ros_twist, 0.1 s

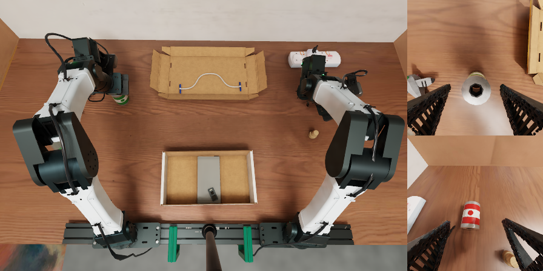R 421 -436 107, 10 -82 -56, -99 -13 1, 91. L 484 336 88, 40 3 -92, 1 -100 -2, 89. Camera 65 30 790, 32 -1 -95, 0 -100 1

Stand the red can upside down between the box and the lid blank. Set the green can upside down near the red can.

right_twist: {linear: {x: 0.035, y: -0.058, z: -0.037}, angular: {x: -0.08, y: -0.05, z: -0.19}}
right_gripper: {position: 0.091}
left_twist: {linear: {x: 0.000, y: 0.000, z: 0.000}, angular: {x: 0.00, y: 0.00, z: 0.00}}
left_gripper: {position: 0.089}
